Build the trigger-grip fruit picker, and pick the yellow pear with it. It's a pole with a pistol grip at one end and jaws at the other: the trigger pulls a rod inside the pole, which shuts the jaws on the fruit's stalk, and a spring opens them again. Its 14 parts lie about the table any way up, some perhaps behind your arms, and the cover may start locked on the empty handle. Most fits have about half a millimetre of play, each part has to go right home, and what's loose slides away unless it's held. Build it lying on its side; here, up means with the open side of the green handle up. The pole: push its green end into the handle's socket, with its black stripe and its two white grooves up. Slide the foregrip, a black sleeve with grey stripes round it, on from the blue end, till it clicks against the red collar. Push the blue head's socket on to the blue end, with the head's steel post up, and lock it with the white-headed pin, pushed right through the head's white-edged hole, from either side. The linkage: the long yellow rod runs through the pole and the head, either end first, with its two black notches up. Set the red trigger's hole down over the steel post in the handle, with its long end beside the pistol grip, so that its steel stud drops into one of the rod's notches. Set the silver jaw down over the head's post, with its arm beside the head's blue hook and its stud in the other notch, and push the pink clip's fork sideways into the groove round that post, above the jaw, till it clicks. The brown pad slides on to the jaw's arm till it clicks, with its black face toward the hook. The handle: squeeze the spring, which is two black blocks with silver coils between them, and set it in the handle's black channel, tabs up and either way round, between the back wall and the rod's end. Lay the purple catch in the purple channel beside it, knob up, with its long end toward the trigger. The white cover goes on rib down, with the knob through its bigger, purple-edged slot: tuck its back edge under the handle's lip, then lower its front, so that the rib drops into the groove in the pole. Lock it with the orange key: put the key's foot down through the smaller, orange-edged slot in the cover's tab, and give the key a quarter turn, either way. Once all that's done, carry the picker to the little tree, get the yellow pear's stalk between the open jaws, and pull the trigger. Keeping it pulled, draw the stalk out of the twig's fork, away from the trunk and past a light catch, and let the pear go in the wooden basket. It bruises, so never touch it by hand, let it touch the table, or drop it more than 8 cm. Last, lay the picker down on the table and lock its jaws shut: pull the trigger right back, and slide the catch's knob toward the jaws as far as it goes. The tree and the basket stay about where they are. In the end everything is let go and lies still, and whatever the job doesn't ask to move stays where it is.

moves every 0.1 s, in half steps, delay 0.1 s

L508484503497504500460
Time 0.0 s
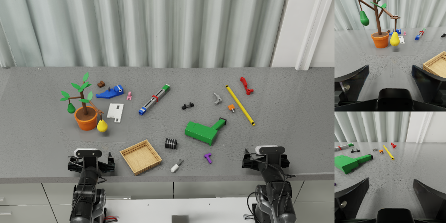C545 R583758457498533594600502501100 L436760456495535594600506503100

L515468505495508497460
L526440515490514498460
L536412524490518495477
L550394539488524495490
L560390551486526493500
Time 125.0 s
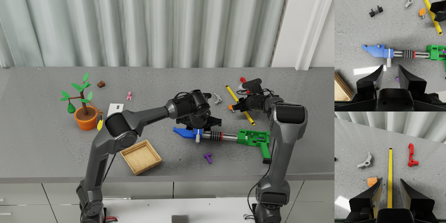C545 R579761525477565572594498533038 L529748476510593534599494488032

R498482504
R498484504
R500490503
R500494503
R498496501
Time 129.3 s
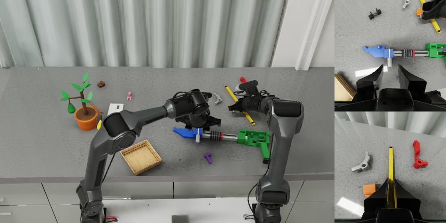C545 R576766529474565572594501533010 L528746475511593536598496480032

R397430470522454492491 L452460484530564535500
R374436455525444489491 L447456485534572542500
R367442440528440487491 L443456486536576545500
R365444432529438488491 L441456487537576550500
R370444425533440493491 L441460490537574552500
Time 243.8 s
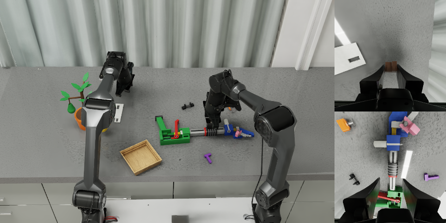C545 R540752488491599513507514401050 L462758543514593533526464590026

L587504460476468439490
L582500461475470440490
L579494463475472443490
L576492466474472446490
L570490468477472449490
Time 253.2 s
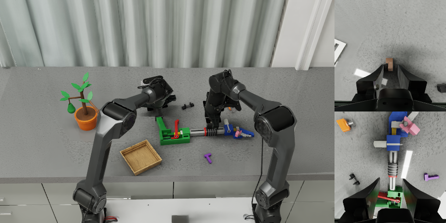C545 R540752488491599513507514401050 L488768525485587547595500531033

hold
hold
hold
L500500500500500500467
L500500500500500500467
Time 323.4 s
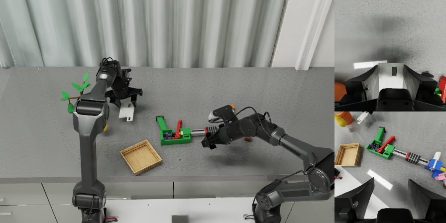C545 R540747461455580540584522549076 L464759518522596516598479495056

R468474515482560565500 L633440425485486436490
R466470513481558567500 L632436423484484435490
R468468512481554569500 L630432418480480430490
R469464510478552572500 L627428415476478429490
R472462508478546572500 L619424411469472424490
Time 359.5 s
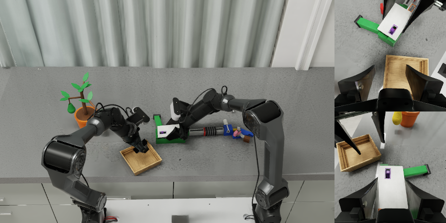C545 R502761484430571498497500600057 L476759469537589526558500418070

R502510496
R502510496
R502510496
R502510496
R502510496
R502510496
R502510496
R502510496
R503510497
R502510496
R502510496
R500498497
R497486497499498496490
R502488499
R504488502
R506490500
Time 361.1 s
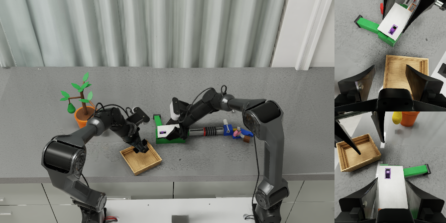C545 R502761484431572497497501600057 L476759469537589526558500418070

R504490502
R504490502
R503490500
R503490500
R504490502
R503490500
R503492500
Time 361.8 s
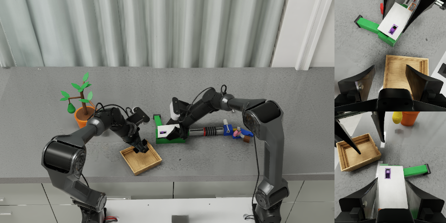C545 R503761484432573497496500600057 L476759469537589526558500418070

R500492500
R492482499500502506490
R492480499501502507490
R492482499501502504490
R493484501
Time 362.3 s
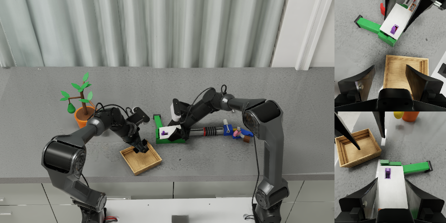C545 R504763484433574496495501600057 L476759469537589526558500418070

R494486500
R494488500
R494490500
R496494501
R497498503
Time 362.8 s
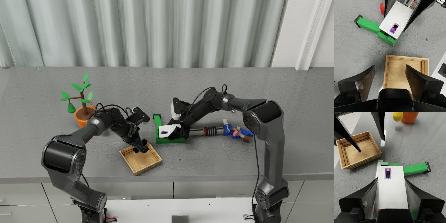C545 R503761484433574497496501600057 L476759469537589526558500418070

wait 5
R500504500
R499508498
R502510499
R502512499
R502516499
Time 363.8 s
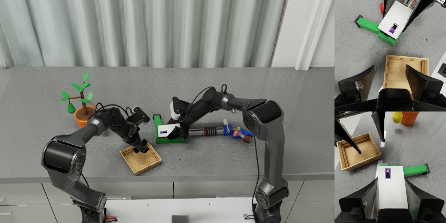C545 R503760484432573497496500600057 L476759469537589526558500418070

R500518497
R503520497
R503522497
R503522497
R503520497
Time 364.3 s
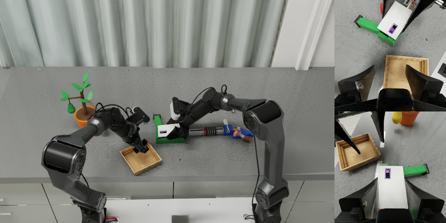C545 R502761484431573498497499600057 L476759469537589526558500418070

R503520497
R505520496
R505520496
R505518496
R506516498
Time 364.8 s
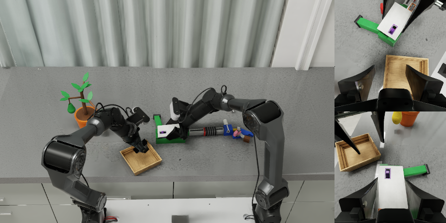C545 R502761484431572498497499600057 L476759469537589526558500418070

R504516499
R504514499
R503514497
R503512497
R504512499
R504512499
R503512497
R503512497
R503512497
R504512499
R504512499
R503512497
R503510497
R502500499
R501488502498500501490
R504490502
R506492500
R506492500
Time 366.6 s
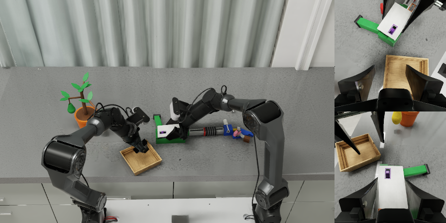C545 R502761484431572498497499600057 L476759469537589526558500418070

R506492500
R506492500
R506492500
R504492499
R503494500
R497488500
R494482502
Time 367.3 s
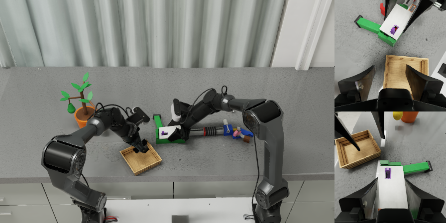C545 R504763484432574497496501600057 L476759469537589526558500418070

R494482502
R494484502
R494484502
R495486504
R497488503
R497490503
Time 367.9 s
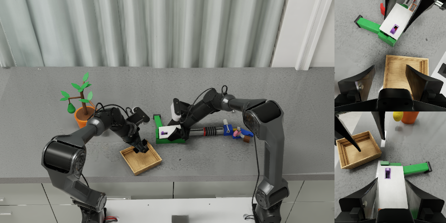C545 R503762484432573497496501600057 L476759469537589526558500418070

R498494501
hold
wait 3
R499504498500500497490
R497506497
R497508497500498494490
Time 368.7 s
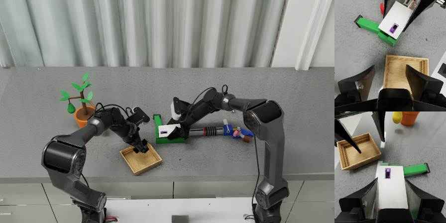C545 R503761484431572497497500600057 L476759469537589526558500418070

R499510498502498493490
R499512498502498490490
R499514498502498490490
R499516498501498492490
R498518501502500493490
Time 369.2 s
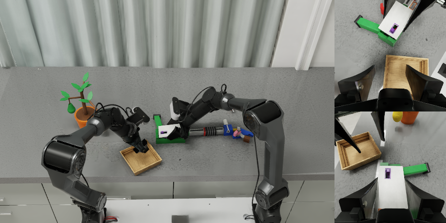C545 R503761484433574497496500600057 L476759469537589526558500418070

R498518501502500493490
R498516501
R500516503
R500516503
R501514504
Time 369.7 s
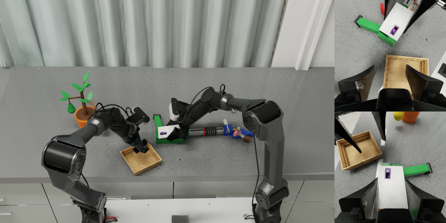C545 R503761483434575497496501600057 L476759469537589526558500418070

R501514504
R501510502
R500506500
hold
hold
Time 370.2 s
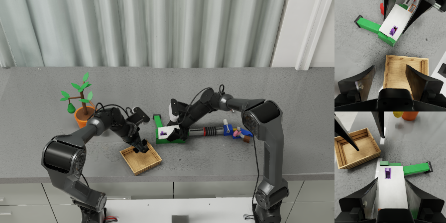C545 R503763484435576498496500600057 L476759469537589526558500418070

R498502501
R496504501
R496504501
R496502501
R496504501
R494504500
R497504500
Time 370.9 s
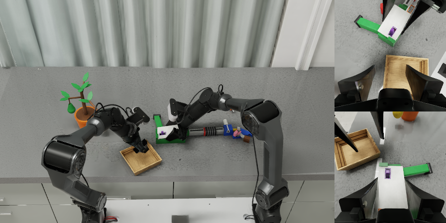C545 R502763484435576498496499600057 L476759469537589526558500418070

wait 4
R501504502498500501490
R503506503
R501506502498500504490
R500506500500500506490
R502508499498500507490
R504508499498500507490
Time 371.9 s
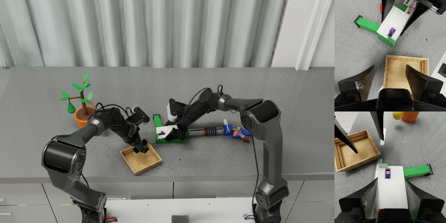C545 R501763484434575498496499600057 L476759469537589526558500418070

R504508499498500507490
R504508499498500507490
R503508497498502507490
R503508497497502508490
R503508497495502507490
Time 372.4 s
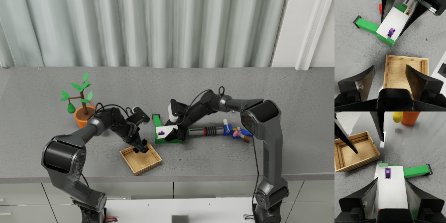C545 R501763484431572498496498600057 L476759469537589526558500418070

R505508496495500507490
R505508496495500507490
R505508493495500507490
R505508493495500507490
R505508493494500508490
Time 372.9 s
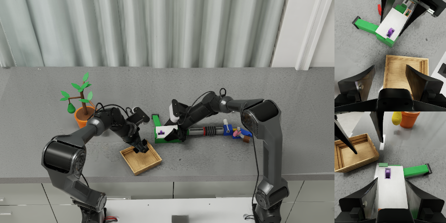C545 R500763485428569499496498600057 L476759469537589526558500418070

R505508493494500508490
R503508492494500508490
R503508492494500508490
R503508492492500507490
R502508490492500507490
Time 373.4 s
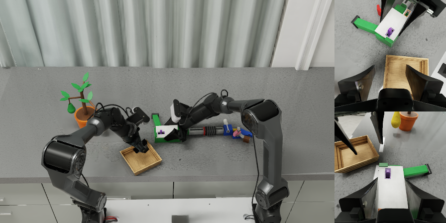C545 R500763485425566500496497600057 L476759469537589526558500418070

R502510490492498507490
R502510490493498504490
R502508490493498501490
R502508490494500500490
R502508490
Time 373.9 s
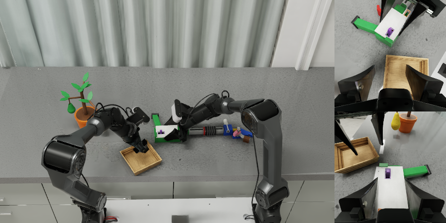C545 R500763485423564499496497600057 L476759469537589526558500418070

R503508492
R502506493
R502506493
R502506493
R502506493
R502504493
R502504493
R502506493
R502504493
R502504493
R502504493
R499502498496498498490 L506496513498514501460
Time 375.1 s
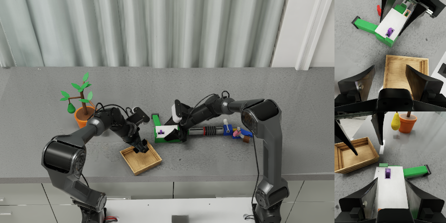C545 R500763485423564499496497600057 L476759469537589526558500418070

R497498503496496498490 L512490526497526503460
R496496501495496497490 L518486540497540503460
R494496500498496494490 L522484544497548500478
R494498500500496494490 L523486546497552497491
R496498501502496493490 L522486544498554494500
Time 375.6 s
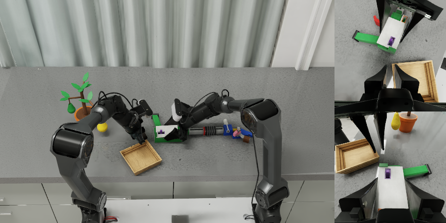C545 R500763485424564497496500600057 L479757477540590518539501408016

R496496501503496495490 L520490541499554490500
R496496501 L520494538500554487500
R494496502 L523522520500538487500
R494496502 L527544503497524490500
R495496504 L523546490496512493500
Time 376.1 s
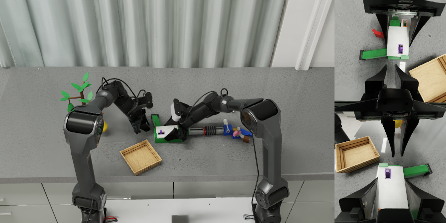C545 R500763485425566496495501600057 L482760488547588505508501400015

R495496504 L520540486498506494500
R495496504 L513520484498502494500
R497496503 L510502484498502494500
R497496503 L508492482495502494500
R497496503 L508490482495502494500
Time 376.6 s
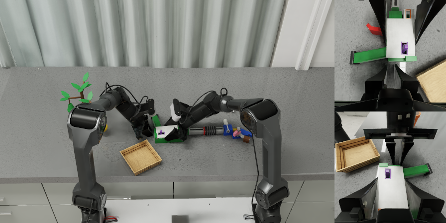C545 R500763485426567495494500600057 L484767489548588504506502400015

R497496503 L508490482496502495500
R498496504 L508490482496502495500
R497496503 L506492482496504495500
R498496504 L505490485
R500496503 L504492489
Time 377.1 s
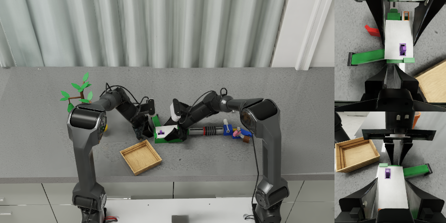C545 R500763485426567495494500600057 L484767488549587503506500400015

R500496503 L500494494
hold
hold
hold
hold
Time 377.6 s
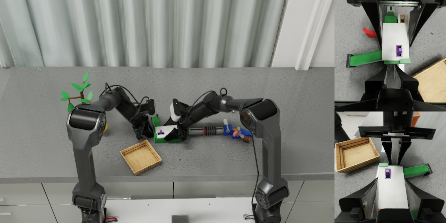C545 R500763485426567495494500600057 L485766487550587502505500400015

hold
L502500499500496500500
R500498503500498500490 L503500497
L507500499
L510500502
L511500504
L511500506
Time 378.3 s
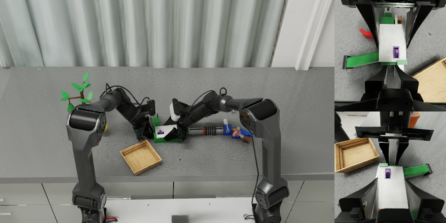C545 R500763485426567495494500600057 L485766485550587501505499400015

L514500507
R502498499 L516500507
R506498498 L519500507
R507498496 L521500509
R510500497 L523498509
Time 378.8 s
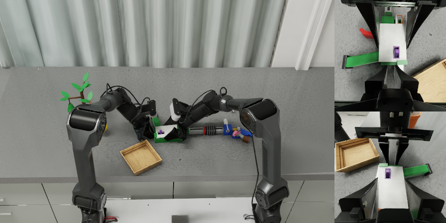C545 R500763485426567495493500600057 L486766485549587502506499400015

R511500498 L525498508
R514500498 L528498508
R516500497 L529498509
R516500497 L528498508
R515500495 L528498508
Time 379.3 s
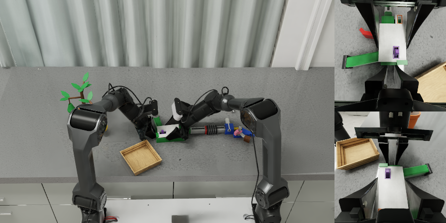C545 R502763486426567494493500600057 L487766486549587502506499400015

R515500495 L528498508
R513500494 L526498506
R510500494 L524500506
R508500493 L519500507
R506500495 L519498507
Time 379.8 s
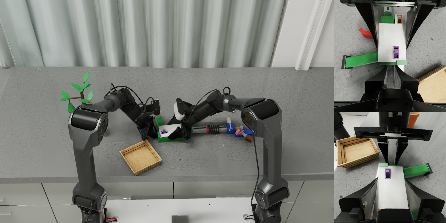C545 R503763486426567495493500600057 L489766486549587502506499400015

R505500493 L519498507
R505500493 L518500508
R503500495 L515500505
R502500496 L510498505
R499500496 L508498503
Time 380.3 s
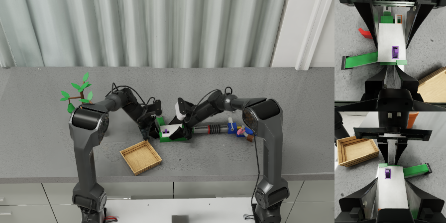C545 R505763486426567495494500600057 L491766486549587502505499400015

R496500495 L505498503
R496498495 L503498503
R496500495 L503498503
R496500495 L503498503
R496500495
R496500495
R496500495
R496500495
R497500497
R497500497
R497500497
R497500497
R500498500502496496490 L498498504502496499500
R504496505502494493490 L495498507502492499500
R504494502501494489490 L492498507502492499500
R503494500502496487490 L488498505502494499500
R507494502501498489490 L488498505
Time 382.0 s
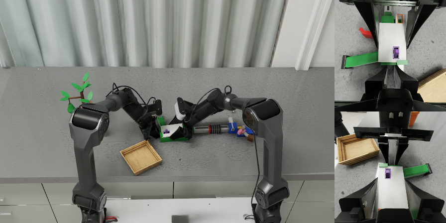C545 R505763486428570495493500600057 L491766486549587502507499400015

R511494504502498490490 L488498505
R512494505502498493490 L488498505
R514494507 L488498505
R514490507 L488498505
R512486508 L488498505
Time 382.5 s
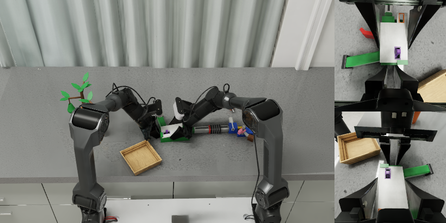C545 R505763486431572494491500600057 L491766486550587502508498400015

R511480509 L488498505
R510474512 L489500502
R509466513 L489500499
R509458516 L490502498
R508452519504506502490 L492504497
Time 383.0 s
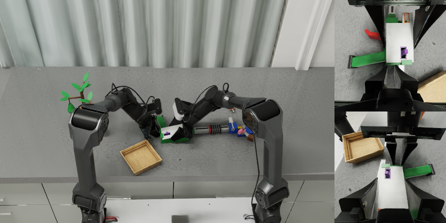C545 R506762483433574490488502599057 L491766487551586504509500400015

R508448525507508502490 L495504497
R508454528508508503490 L496504498
R508458530508508503490 L496502498
R507462533510508505490
R507462533510510505490
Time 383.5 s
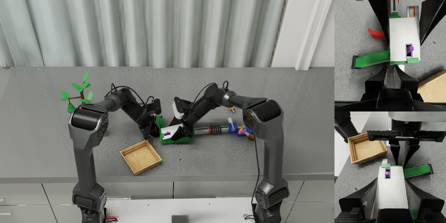C545 R506760482435575487487505599057 L490766487550586505509500400015

R507464533511510506490
R506464534511510506490
R505468530510508505490
R505478525507508502490
R505490515504506502490
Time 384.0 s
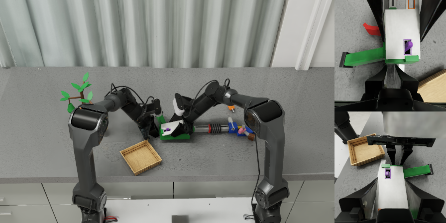C545 R506756484433574491489502599057 L490766487550586505509500400015

R502496509
R504500507
R502502506
R501502504
hold
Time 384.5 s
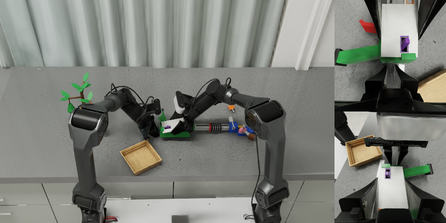C545 R506755485433573493491501600057 L490766487550586504509500400015

hold
hold
hold
R503506500
R503510500
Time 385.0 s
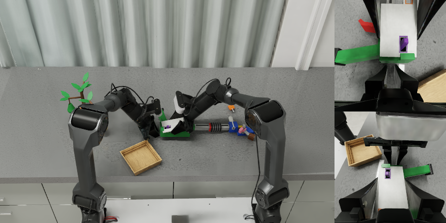C545 R506755486433574493490500600057 L490766487550586505509500400015

R503516500
R500520500
R500524500
R500528500
R499530498
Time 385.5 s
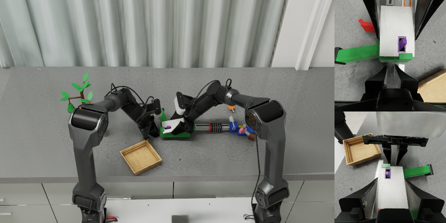C545 R506757486432573495490498600057 L490766487550586505509500400015

R500530497
R500530497
R500528497
R500526497
R500526497
